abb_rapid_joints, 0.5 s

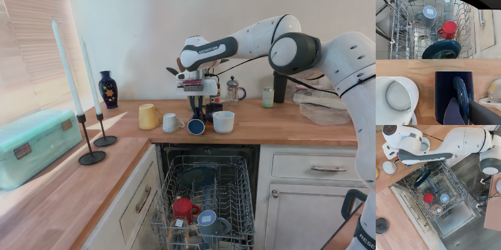R joints -15 44 20 -61 -13 102 -85, 748 -35 97, -3 3 -100, 72 69 0, 11. Camera -39 569 446, 76 -53 -38, -59 -80 -6
MoveAbsJ [-15.1,43.6,20.3,-60.7,-13.1,101.8,-85.0], vmax, fine, tool0;
g_MoveTo 11.2;

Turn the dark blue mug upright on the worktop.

MoveAbsJ [-10.7,23.1,16.3,-92.6,-29.6,127.2,-68.6], vmax, fine, tool0;
g_MoveTo 0.0;
